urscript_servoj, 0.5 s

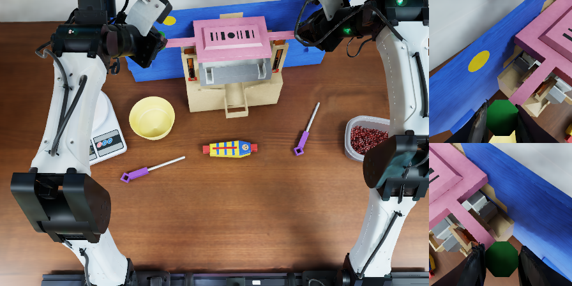R joints -1 128 134 -65 -36 -39, 532 -154 245, 42 58 -70, 77 -63 -6, 24. L joints -3 110 110 -51 25 31, 499 162 261, 55 -43 -71, -63 -77 -1, 24. Camera 29 38 895, 35 1 -94, -1 -100 -1
servoj([-0.0170, 2.2332, 2.3330, -1.1389, -0.6253, -0.6803]) # right
rq_move(189) # right
servoj([-0.0446, 1.9251, 1.9215, -0.8917, 0.4299, 0.5359]) # left
rq_move(189) # left

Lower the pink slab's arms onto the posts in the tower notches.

servoj([-0.0159, 2.1878, 2.2876, -1.1295, -0.5808, -0.6985]) # right
rq_move(255) # right
servoj([-0.0514, 1.9255, 1.8945, -0.8885, 0.4273, 0.5280]) # left
rq_move(255) # left
